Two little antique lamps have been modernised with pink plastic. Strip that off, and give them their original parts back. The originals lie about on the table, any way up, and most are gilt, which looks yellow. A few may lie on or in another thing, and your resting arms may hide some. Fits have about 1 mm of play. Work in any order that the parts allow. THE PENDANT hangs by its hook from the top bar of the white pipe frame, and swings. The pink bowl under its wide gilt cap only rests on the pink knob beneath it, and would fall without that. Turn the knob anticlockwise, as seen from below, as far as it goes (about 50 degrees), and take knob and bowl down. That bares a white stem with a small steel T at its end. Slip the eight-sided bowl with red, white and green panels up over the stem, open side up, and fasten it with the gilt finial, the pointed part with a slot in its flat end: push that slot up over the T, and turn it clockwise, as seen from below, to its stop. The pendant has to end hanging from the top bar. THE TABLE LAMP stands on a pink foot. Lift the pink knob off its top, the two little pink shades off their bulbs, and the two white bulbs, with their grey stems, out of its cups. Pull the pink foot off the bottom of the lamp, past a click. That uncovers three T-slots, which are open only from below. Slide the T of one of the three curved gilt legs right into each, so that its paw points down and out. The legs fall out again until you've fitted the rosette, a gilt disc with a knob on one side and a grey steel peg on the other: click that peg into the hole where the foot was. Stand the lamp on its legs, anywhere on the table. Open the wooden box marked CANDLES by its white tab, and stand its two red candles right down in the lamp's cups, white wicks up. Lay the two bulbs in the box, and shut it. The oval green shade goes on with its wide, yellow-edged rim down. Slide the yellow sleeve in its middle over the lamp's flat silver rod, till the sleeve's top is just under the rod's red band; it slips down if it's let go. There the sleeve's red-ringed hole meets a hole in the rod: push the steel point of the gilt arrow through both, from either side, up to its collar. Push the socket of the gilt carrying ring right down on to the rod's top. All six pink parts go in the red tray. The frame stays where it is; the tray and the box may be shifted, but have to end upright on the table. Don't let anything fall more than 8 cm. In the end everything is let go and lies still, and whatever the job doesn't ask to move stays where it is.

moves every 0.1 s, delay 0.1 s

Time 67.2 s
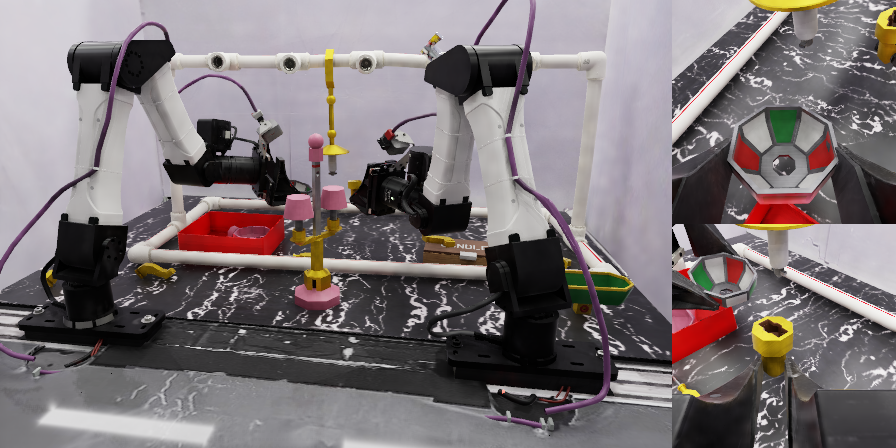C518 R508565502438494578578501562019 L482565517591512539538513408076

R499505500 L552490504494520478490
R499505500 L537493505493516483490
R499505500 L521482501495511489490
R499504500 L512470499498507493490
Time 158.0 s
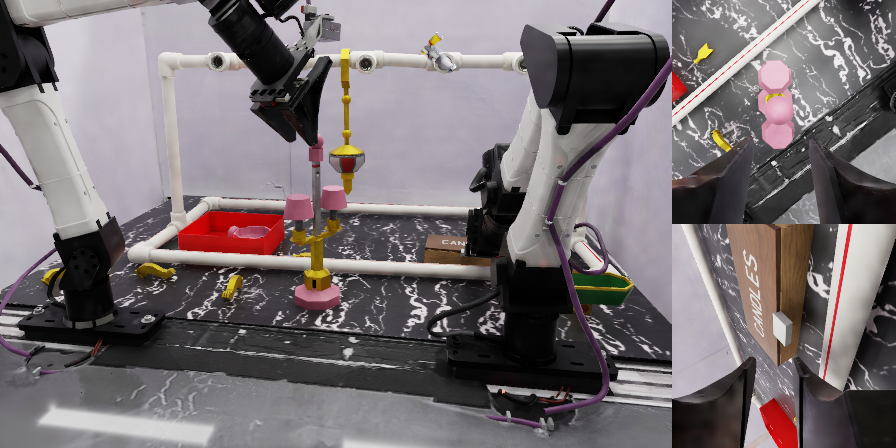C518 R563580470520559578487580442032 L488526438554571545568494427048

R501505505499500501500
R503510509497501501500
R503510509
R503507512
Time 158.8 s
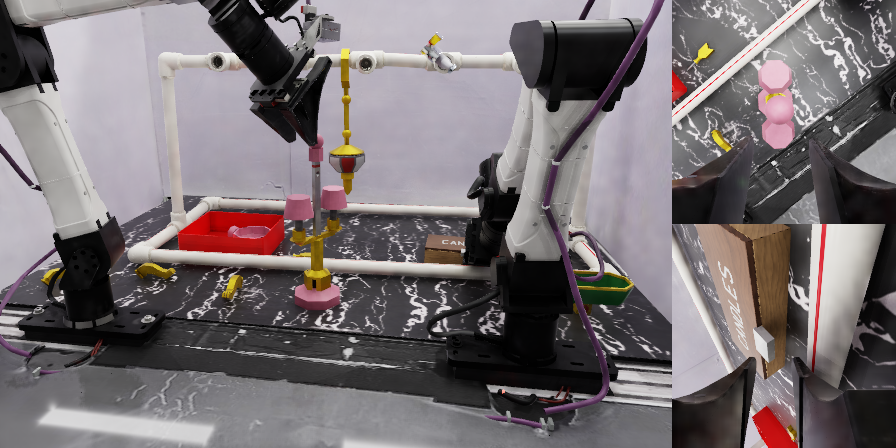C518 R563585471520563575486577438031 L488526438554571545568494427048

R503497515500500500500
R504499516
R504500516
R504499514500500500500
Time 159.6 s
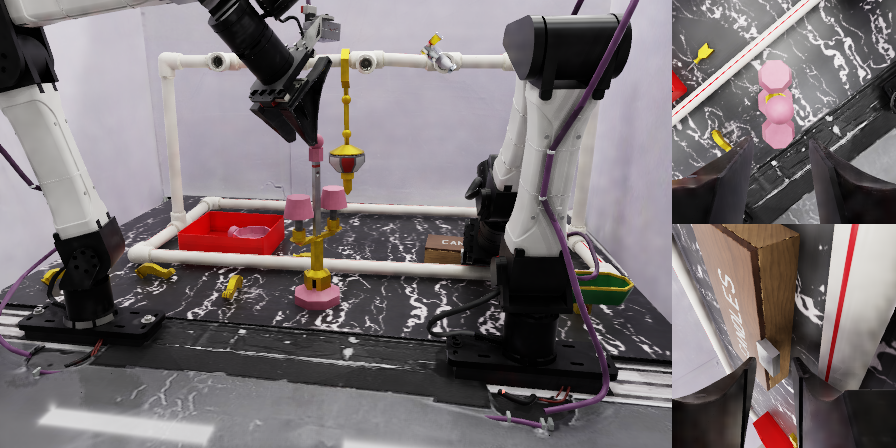C518 R563587475519564574486577438031 L488526438554571545568494427048

R503497507
R504497507
R503498506
R502500503
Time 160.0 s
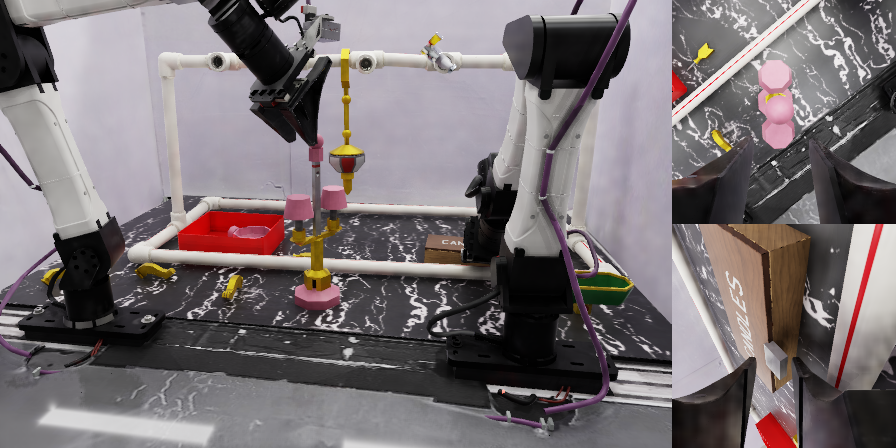C518 R564586477520563575485578439031 L488526438554571545568494427048

R499502499
R498502498
R498502499
hold
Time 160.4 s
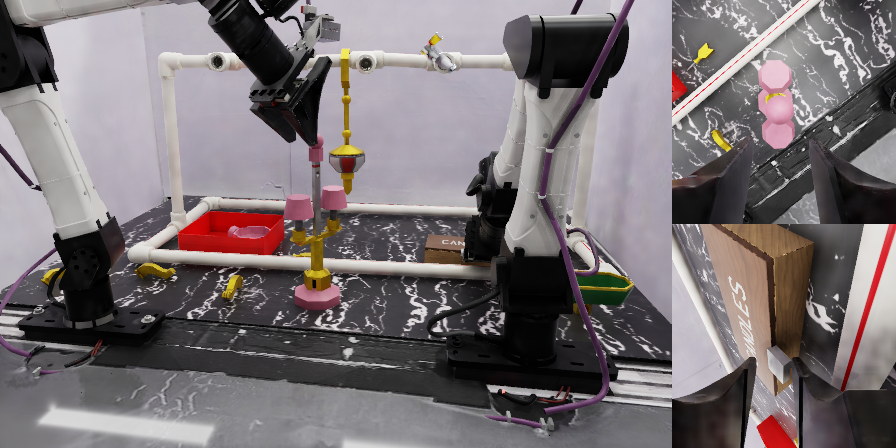C518 R565586477520564574485577438031 L488526438554571545568494427048

hold
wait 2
R501496501
R501492502502500500500
R501487502503500499500
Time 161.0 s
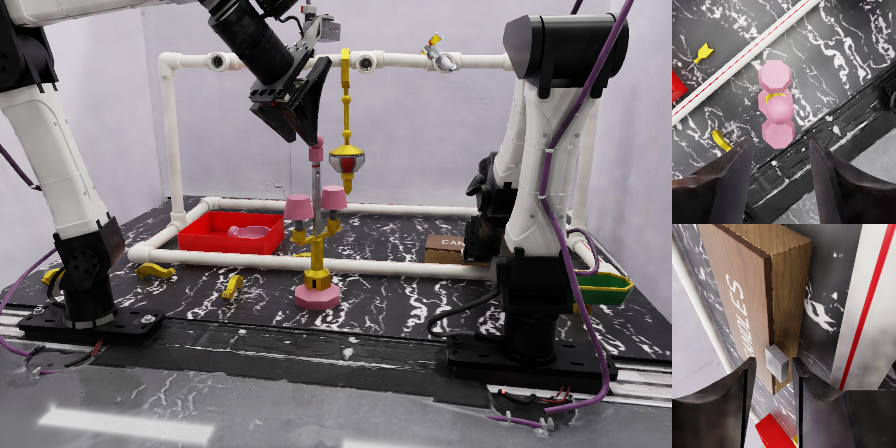C518 R564586477519564574486577437031 L488526438554571545568494427048

R501483502505500499500
R501476503507500498500
R502473504508500498500
R502472506509501498500
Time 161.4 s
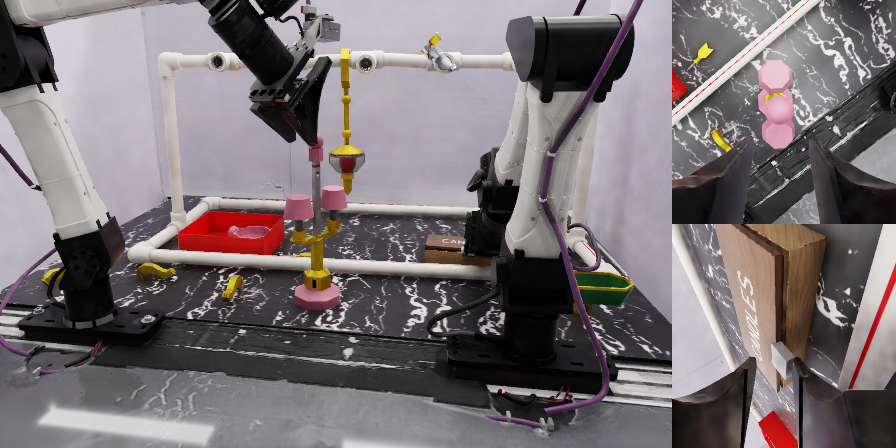C518 R564583477520562576486578439031 L488526438554571545568494427048

R503471508510501498500
R503472510506501499500
R504472512504501499500
R504476511
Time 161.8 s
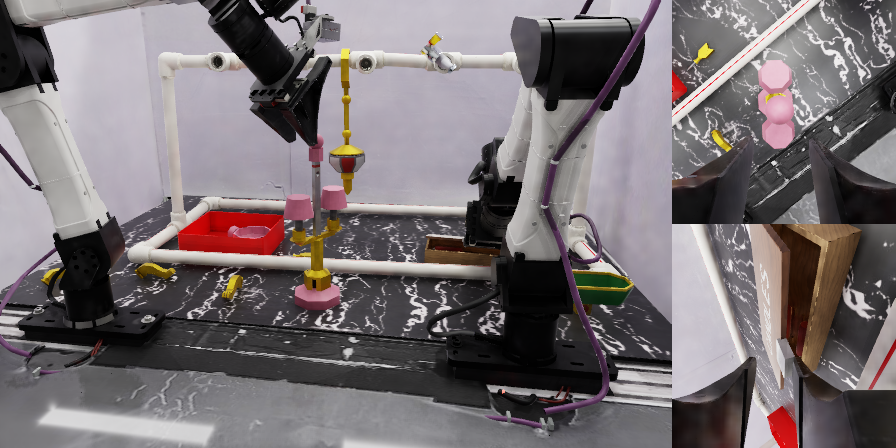C518 R565577479520558579487581443031 L488526438554571545568494427048

R503484506
R502494500
R501496499
R501495500
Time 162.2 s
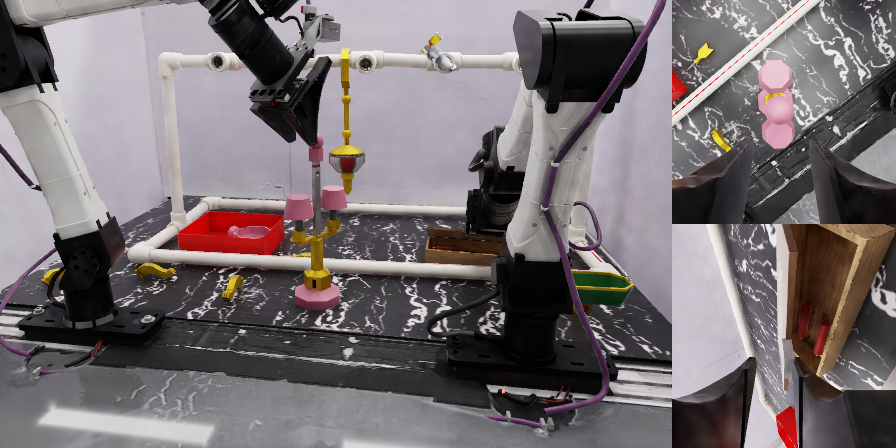C518 R565574481520557579487582444031 L488526438554571545568494427048

R501494500
R501494501
R501495501
R501498500
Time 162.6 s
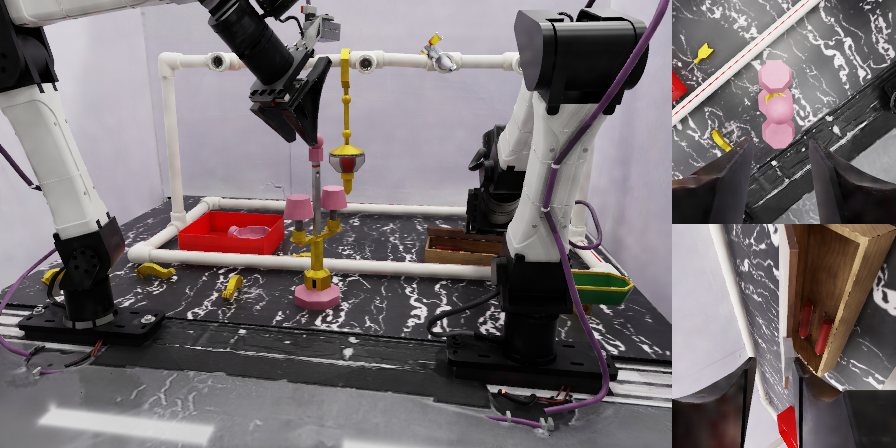C518 R565573481520557580487582445031 L488526438554571545568494427048

hold
hold
R502498502495500501500
R502496503490500502500
R504490510488500502500
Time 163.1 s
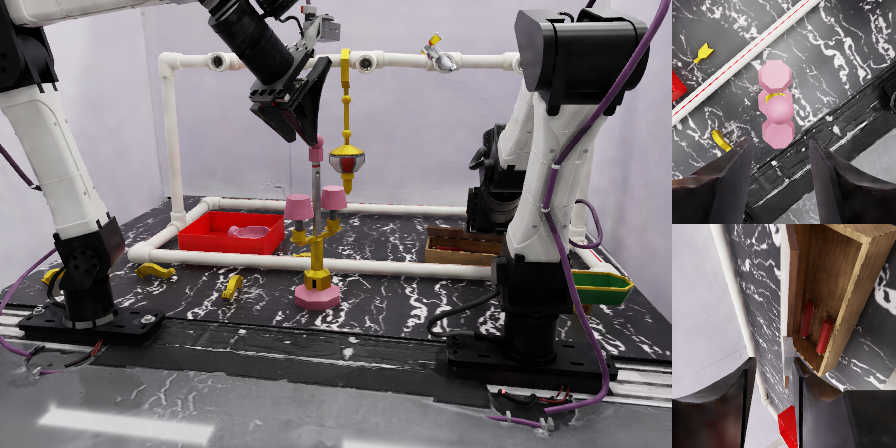C518 R566572481521557579487582444031 L488526438554571545568494427048

R503488514487499503500
R503495516485498504500
R503502517482498505500
R502509518480498506500
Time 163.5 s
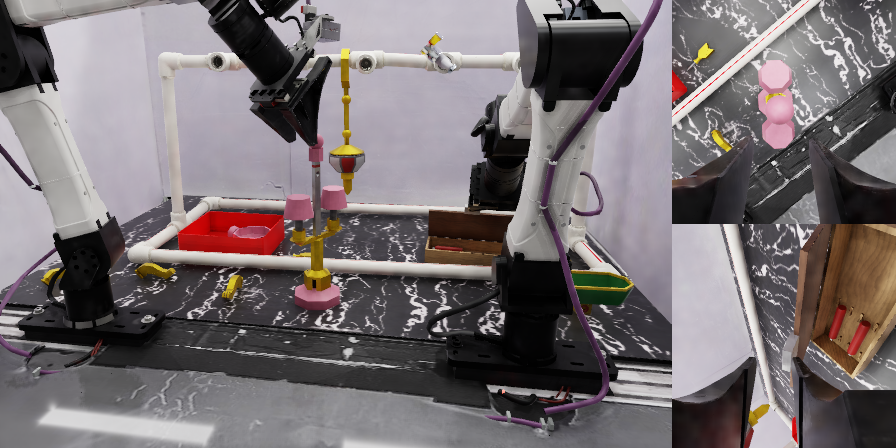C518 R568563488521562575486578439031 L488526438554571545568494427048

R502512518479498506500
R502516517479498506500
R501519514480498505500
R500520508483499505500
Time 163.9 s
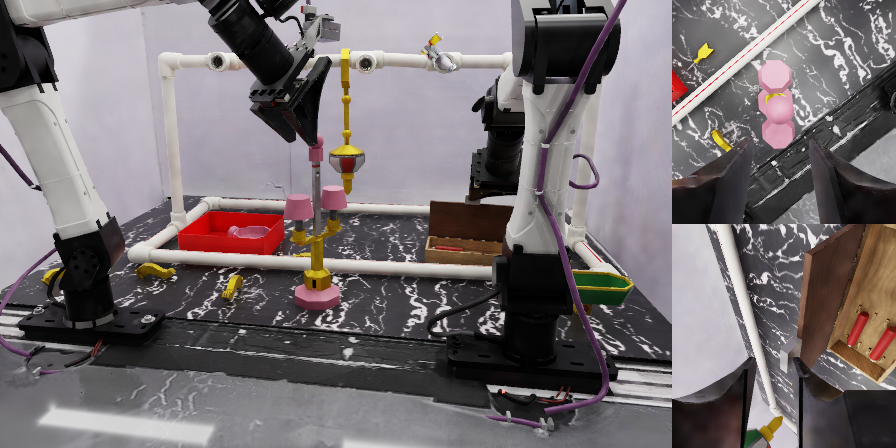C518 R570562498518573566483569429031 L488526438554571545568494427048

R499520504486499504500
R499517502489499504500
R499515502491499503500
R499512503492499503500
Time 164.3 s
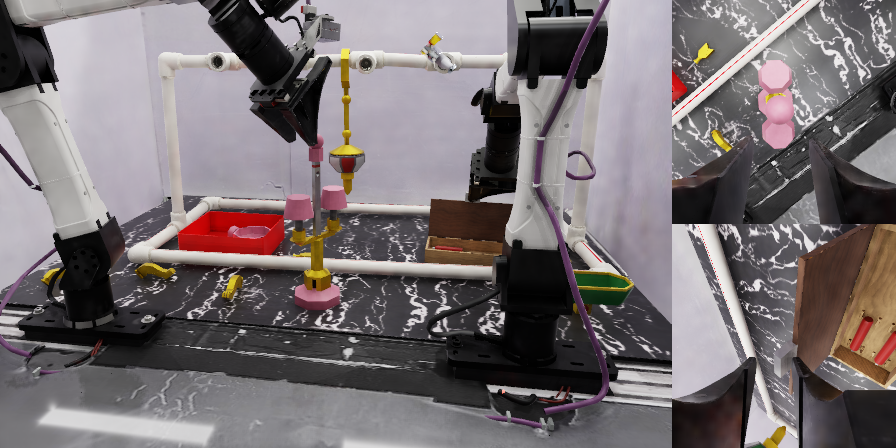C518 R571564502517578560482562424031 L488526438554571545568494427048

R499512504493499503500
R499512504493499503500
R499512505494499503500
R498512501494499502500
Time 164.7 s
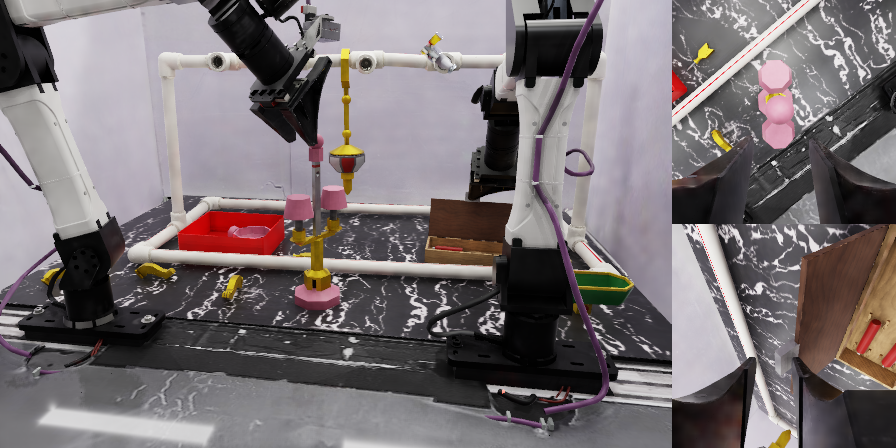C518 R572564505516580558481560422031 L488526438554571545568494427048

R497512499495499502500
R497511496495499502500
R497511496495499502500
R497511496495499502500
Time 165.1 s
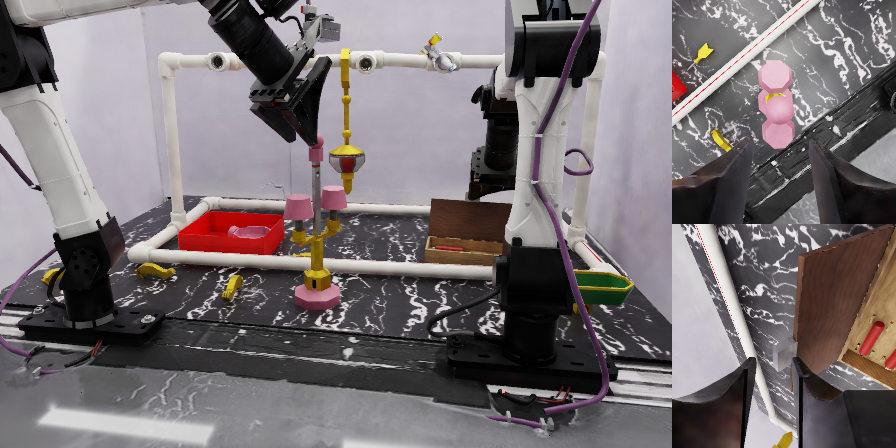C518 R572564506516581557481559422031 L488526438554571545568494427048

R497511497495499502500
R497510497496499502500
R498507498497499501500
R498503498
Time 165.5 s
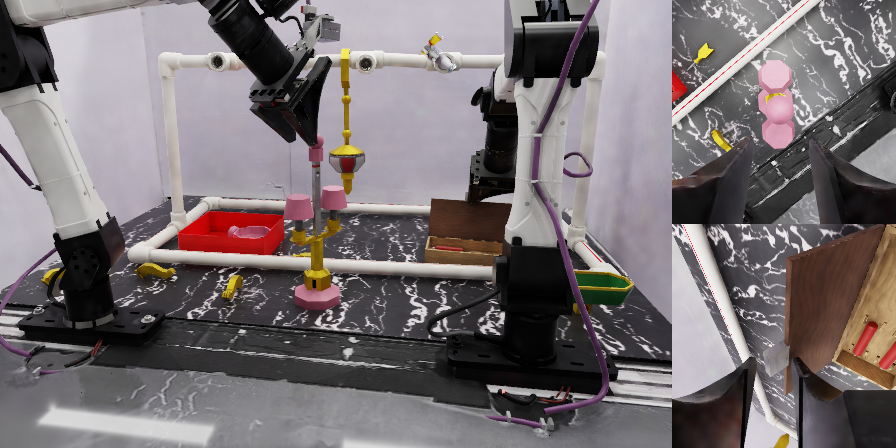C518 R572566505515582554481557420031 L488526438554571545568494427048

hold
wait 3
R498491496 L503505503500499502500
R497485492 L505509506499498504500
R497483490 L506510506499498504500
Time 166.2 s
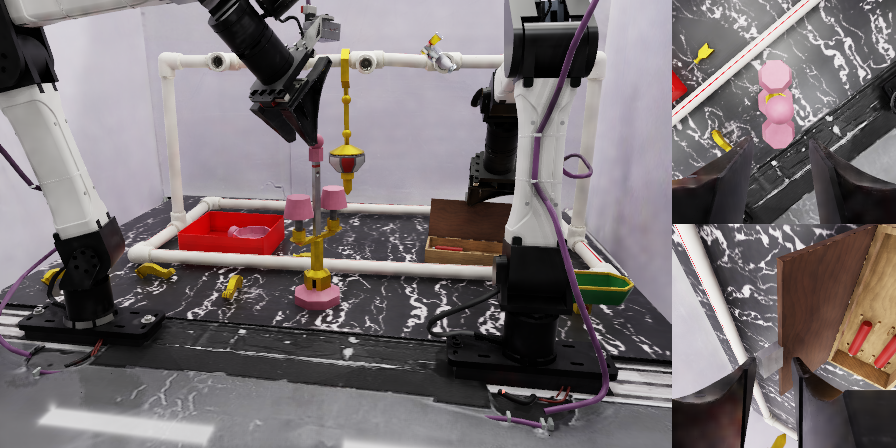C518 R572567504514584553481554418031 L488526439554571545568494427048

R497478490 L508513508499498505500
R497475490 L508511506499498505500
R497475491 L508509506500499504500
R497478492 L508507504500499503500
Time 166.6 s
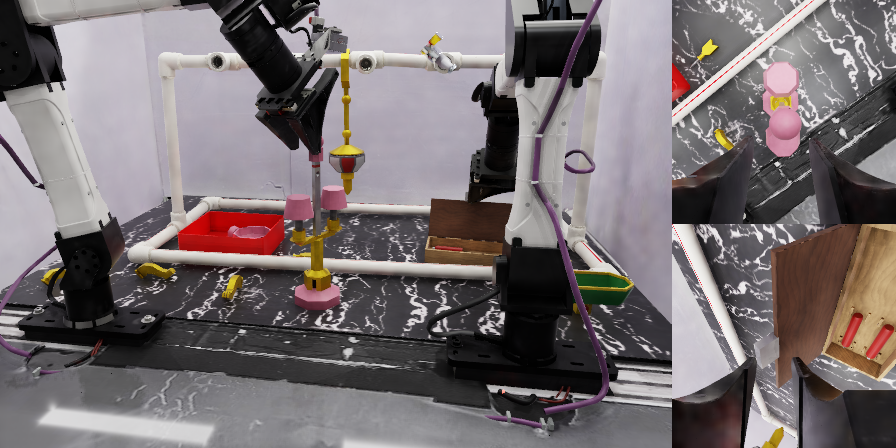C518 R571565502514585551481553418031 L489530441550574545570497429048

R497482495 L507505504500499502500
R498486496 L507504505500499502500
R498488498 L508504506500498502500
R498488499 L509505507500498502500
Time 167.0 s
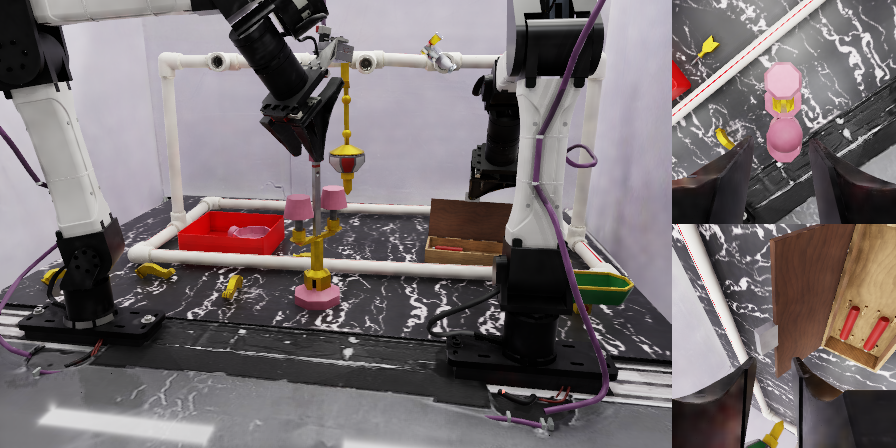C518 R571563500514585551481553418031 L490533442546576546571499430048

R498488500503500500500 L508502505
R498488500503500500500 L507498504
R498488500503500500500 L506495502
R499491500 L506494502
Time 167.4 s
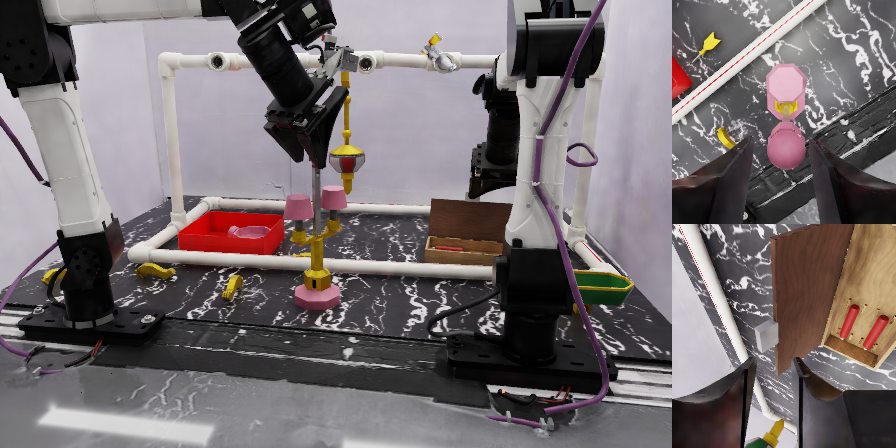C518 R571561500514584552481554418031 L491535443543578546572501430048

R499495500 L506494502
L505495502
R500503500 L503497502
R500503500 L502499501
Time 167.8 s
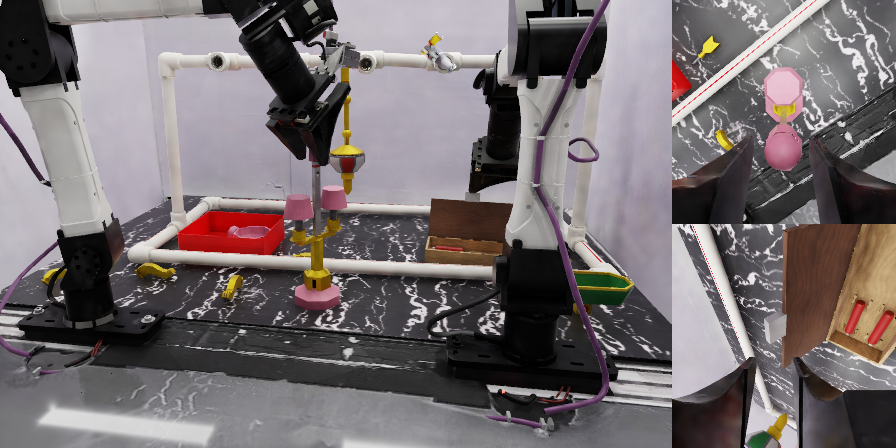C518 R571559500514583554481556419031 L492534443544577546572500430048

R500503500 L501499501
R500503501
R500503500
R500502500
R500503500
R500503500
R500502500
R500502500
R500502500
R500502500
R500502500
R500502500
R500502500
R501502500
R500502500
R500502500
R500502500
hold
L500500500500500500461
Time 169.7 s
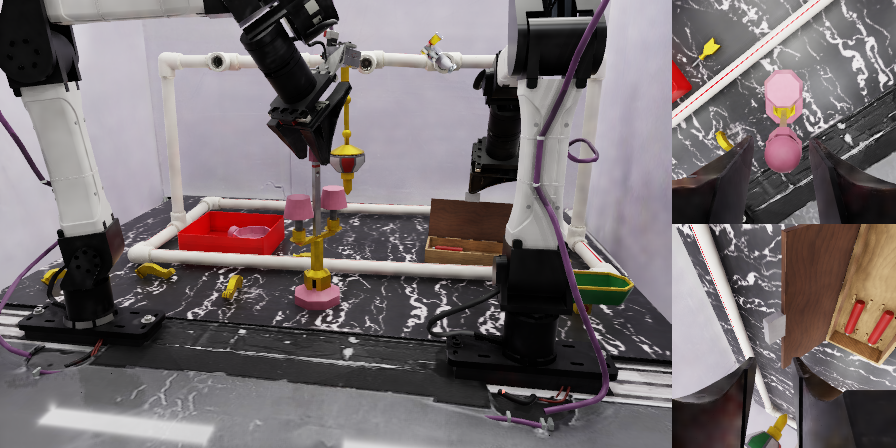C518 R571559500514583553481555419031 L492534443544577546572500431048

L500500500500500500461
L500500500500500500472
L500500500500500500488
L500500500500500500488
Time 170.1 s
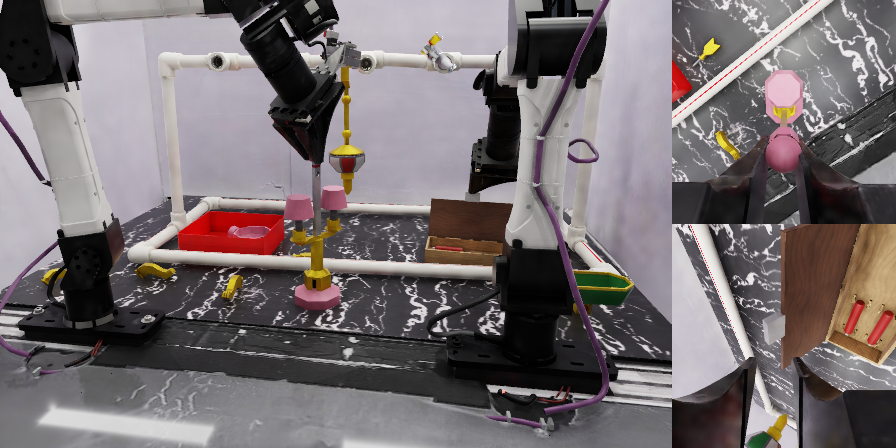C518 R571559500514583553481555419031 L492534443544577546572500431022

L500500500500500500488
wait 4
R495497499503492498537 L497496499499500502490
R490495497506484497537 L493492499499500504490
R487494494508480496527 L491486499499500505490
R486492489509478495500 L489487498499500506490
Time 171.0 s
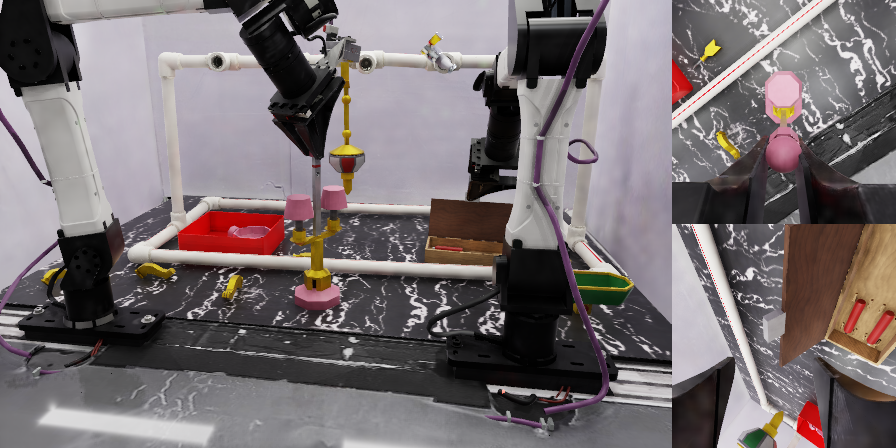C518 R569560500511583555486556418067 L493531443545576546572500431022

R487485488512476493500 L496483498499501504490
R487480489514474492500 L503478498499502501490
R485482486516469490500 L503475509500500495490
R483486482517465488500 L499476518500498491490
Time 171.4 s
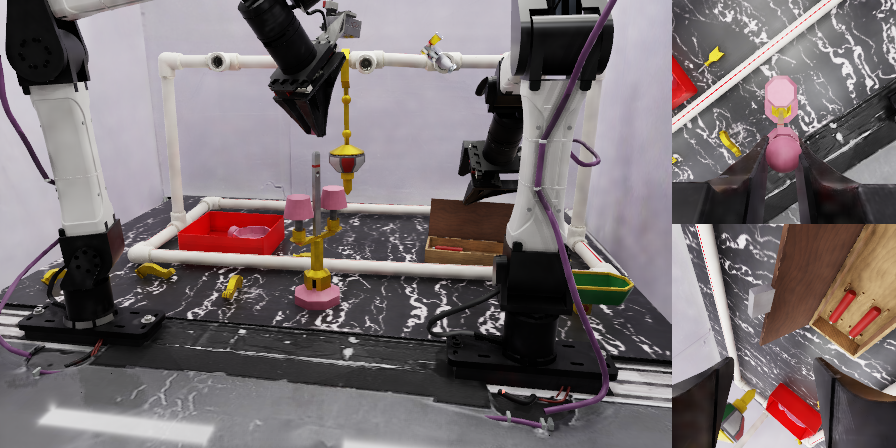C518 R565559496501579562505562421068 L494523444547575547572498431022

R480492475518462486500 L485494537501492492490
R478494471520459484500 L477505550501487491490
R475495468521458482500 L474526553501486494490
R473496467522457480500 L478542552501487496490
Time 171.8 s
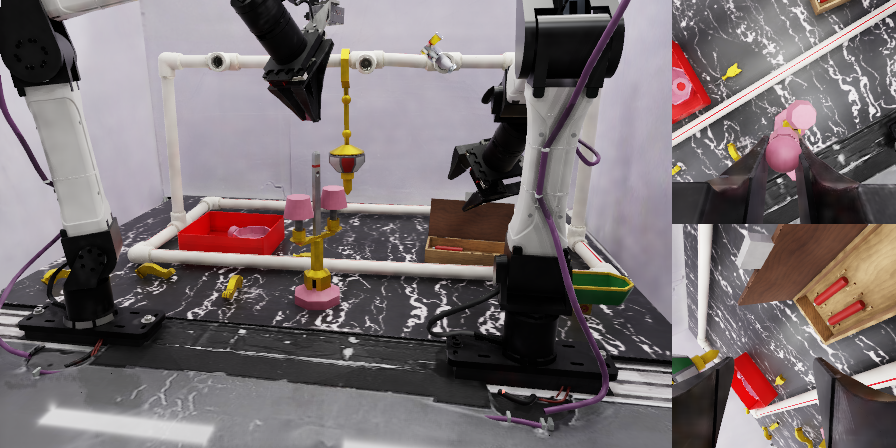C518 R560560489489573568530567433068 L491520454547571553578494438022

R470497465523457479500 L479554547501489498490
R468498463523457478500 L477560546502489499490
R463499461523457477500 L476554547503489497490
R460500460524456476500 L478546550504490495490
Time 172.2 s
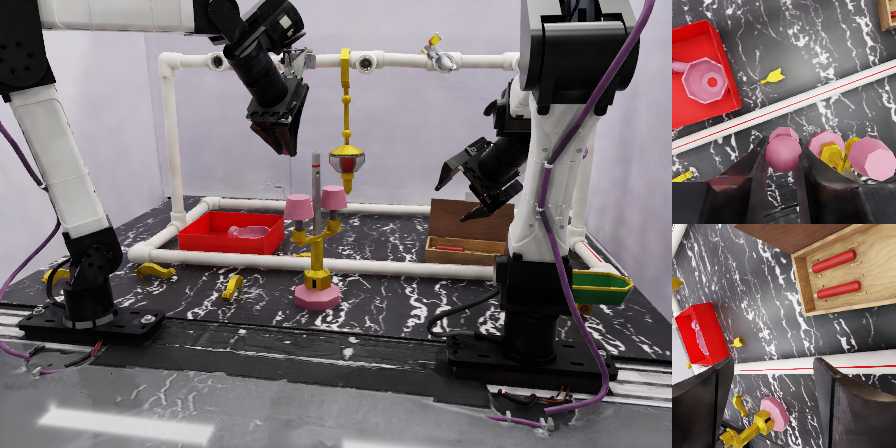C518 R552562475472564572565568465068 L477539473532572562590497456022

R458501460523455476500 L485539553505492493490
R459502461522456476500 L490538556506494492490
R462502465520456477500 L482547553502495495490
R464504465518457477500 L473558550498495499490
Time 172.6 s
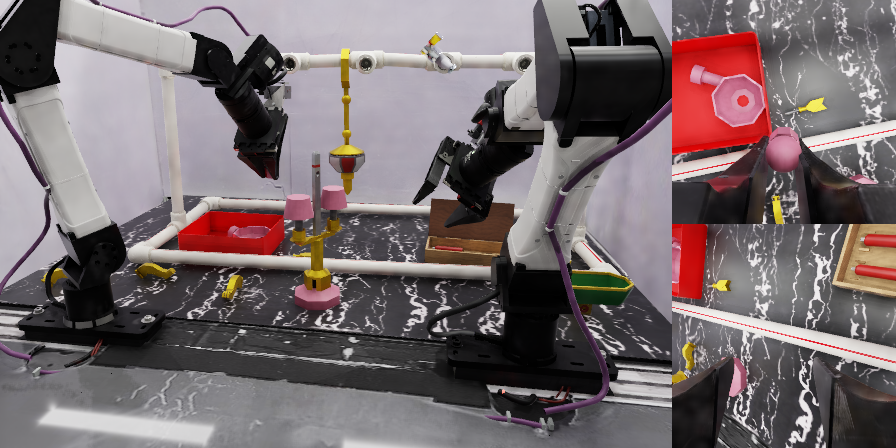C518 R541562465458558570583556503068 L469550487525569568595496469022

R467502466516457478500 L470556551493494503490
R468500466516457479500 L473548552491493505490
R468492469517456481500 L493529559494496503490
R467481474519456483500 L510510566500498500490
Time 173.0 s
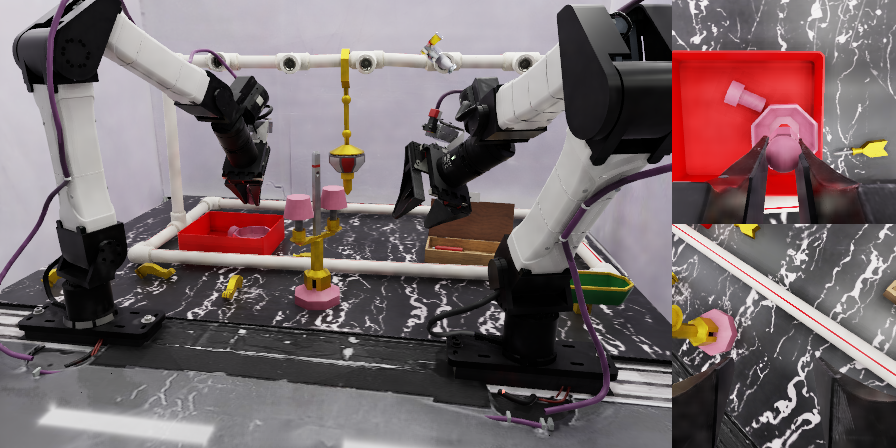C518 R529562454442558557581533549068 L455570506511575565599500484022

R466469481521455486500 L517507548503501497490
R465463485522455488500 L514516525503503497490
R467467487519458490500 L507528503500503498490
R469472488516460491500 L504535497498503499490
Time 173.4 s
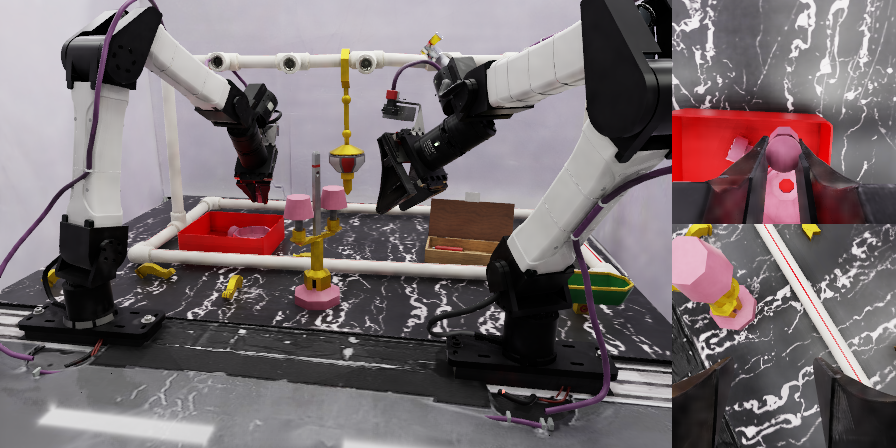C518 R519554450430559541556510582068 L458572521509573567599500487022

R471478490513464493500 L502542494497503500490
R473480492511466495500 L502544494497503500490
R474481496510471498500 L500543491496503500490
R474481500510474500500 L499542489495503501490
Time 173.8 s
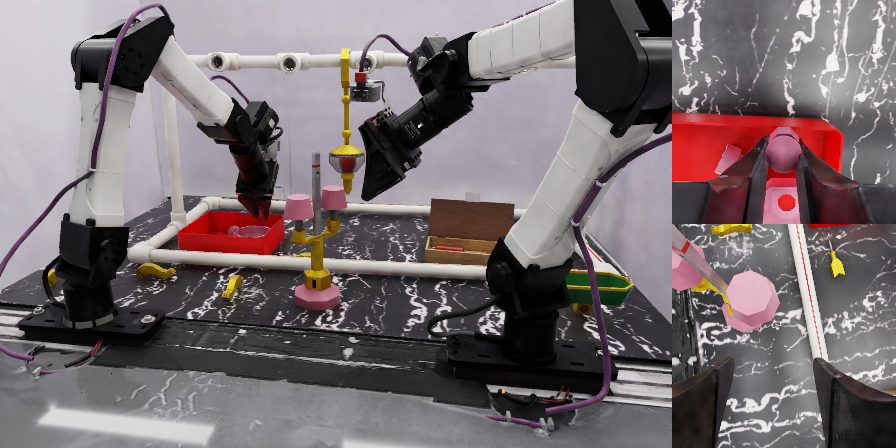C518 R510548449424561524527496596068 L458580522509573568599500487022

R480490498507481501500 L497542484492503502516
R485499494503485501500 L495541481489503503516
R492502491501490501500 L494541477487503504514
R494499492500493501500 L495528481490503503500
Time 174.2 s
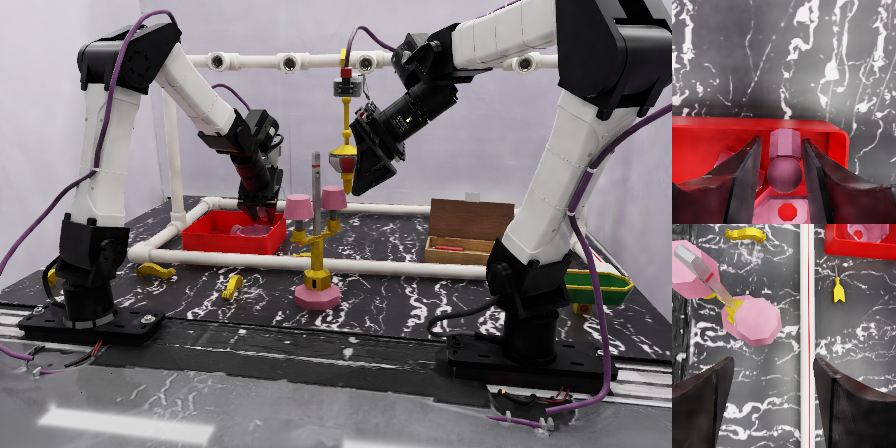C518 R506547450422561515511490599068 L459585522510572568599500487036

R495497493500495502500 L497516486494503501500
R495497493500495502500 L498514487495503501500
R495496493500495502500 L498513488495502501500
R495496493500496502500 L499508492497502500500
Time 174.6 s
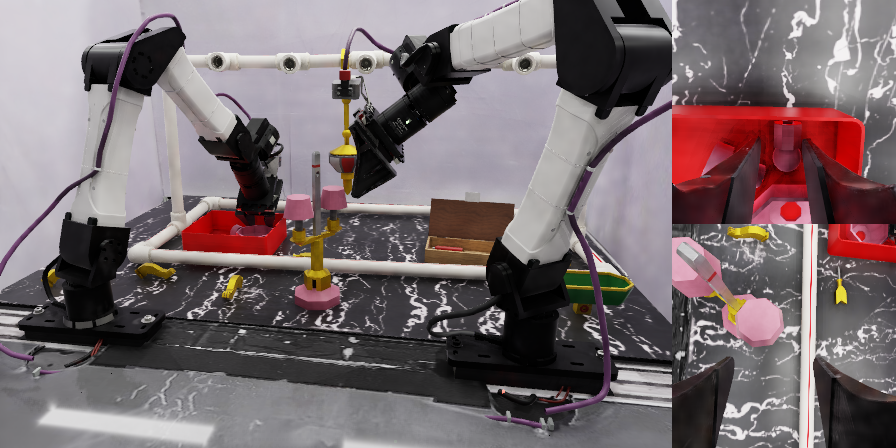C518 R505547450422561514510490599068 L458589520509575565599500485037

R496497494499496502500 L499504496
R497497496 L499503497
R499497498
R500497500
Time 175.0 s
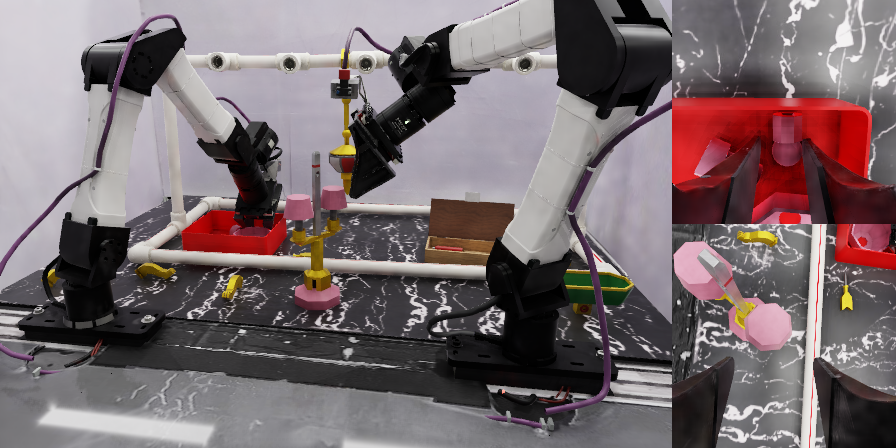C518 R504547448421560510506491599068 L458591518511577563599500484037

R500498501
R500499502
hold
R501500502
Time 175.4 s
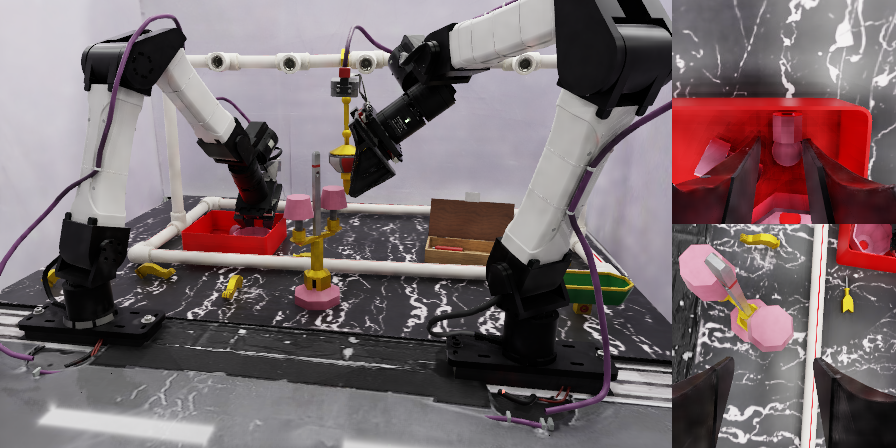C518 R504546448421560510505491599068 L458591518511577563599500484037

hold
R496504501499499499500 L500491501
R490509500497497498500 L500483500
R491509501497498498500 L500483500
R490509500497497498500 L501475502
R492506500498498498500 L502470504
R491504500499498499500 L503466506503499499500
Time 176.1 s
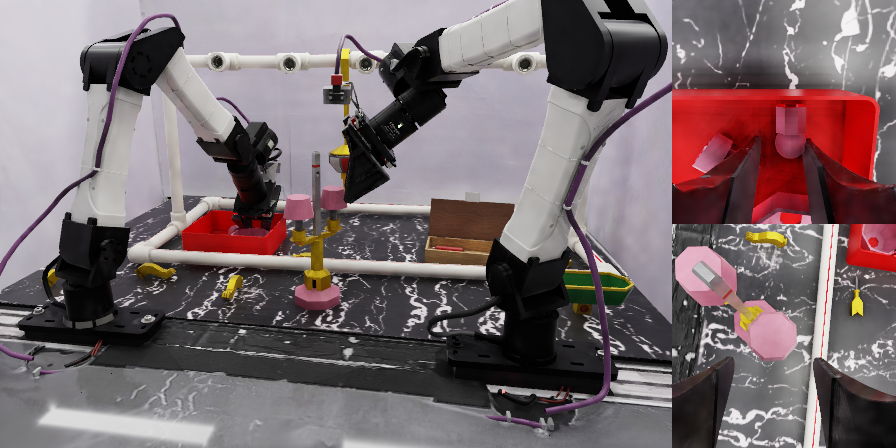C518 R502549448422562505502495600068 L457591516509579560599501484037

R492505500498498499500 L504464509504499498500
R494505500 L505466510505499498500
R494505501499498499500 L505468509505499498500
R493505500499498499500 L504470508504499498500
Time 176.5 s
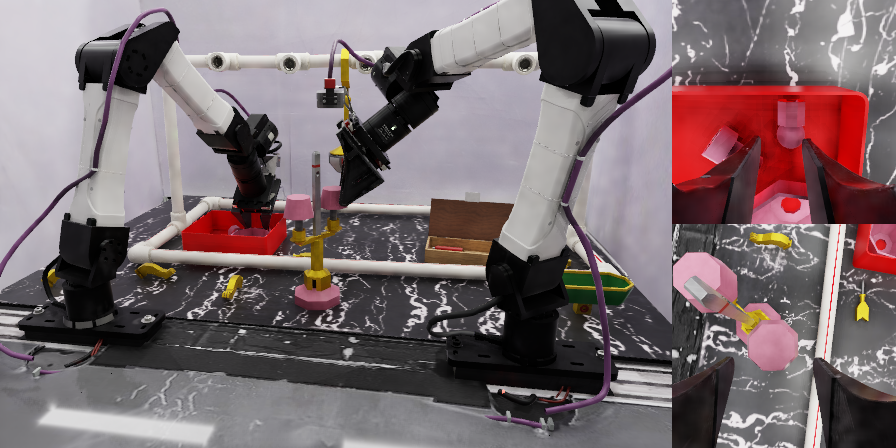C518 R500551448422563502500497600068 L457588516509580560599501484037

R491505500499497499500 L504469508505499498500
R491505500498497499500 L505467509505499497500
R493504500 L505469509506499497500
R496502500 L505471510506499497500
